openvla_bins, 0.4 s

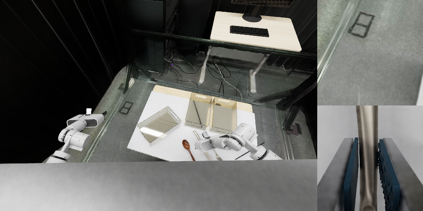R 262 221 842, -10 22 97, 95 -27 15, 12. L -396 50 891, 1 -24 97, 100 -4 -2, 94. Base. Camera 887, -3 -56 -83

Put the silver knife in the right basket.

137 101 105 126 130 130 0 128 128 128 128 128 128 255 128 128 128
